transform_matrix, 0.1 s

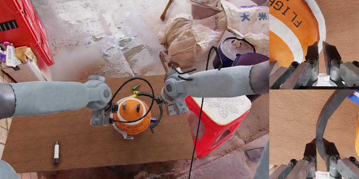R 489 -128 551, 24 8 -97, -31 95 0, 11. L 444 114 589, 21 -8 -97, 17 98 -5, 9. Camera 103 31 1381, 50 -4 -87, -8 -100 0
right matrix: -0.921 -0.307 0.241 0.489 -0.297 0.952 0.078 -0.128 -0.253 0.000 -0.967 0.551; gripper: 0.011
left matrix: -0.962 0.168 0.214 0.444 0.153 0.985 -0.081 0.114 -0.224 -0.045 -0.974 0.589; gripper: 0.009

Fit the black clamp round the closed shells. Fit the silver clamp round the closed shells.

right matrix: -0.921 -0.307 0.241 0.489 -0.297 0.952 0.078 -0.128 -0.253 0.001 -0.967 0.551; gripper: 0.000
left matrix: -0.974 0.110 0.198 0.452 0.085 0.988 -0.132 0.113 -0.210 -0.112 -0.971 0.621; gripper: 0.000
